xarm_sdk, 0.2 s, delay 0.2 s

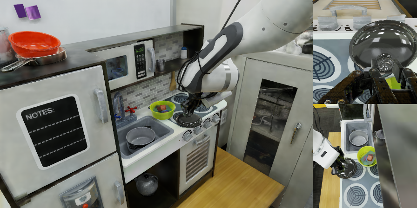R 718 -156 113, 33 -1 -94, 0 100 -1, 28. Camera 199 424 584, 69 -54 -48, -63 -78 -4
arm.set_servo_cartesian([718.0, -155.7, 113.2, -179.5, 19.5, -179.8])
arm.set_gripper_position(274)

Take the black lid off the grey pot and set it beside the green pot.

arm.set_servo_cartesian([721.2, -156.8, 113.2, -179.6, 19.9, -179.8])
arm.set_gripper_position(3)
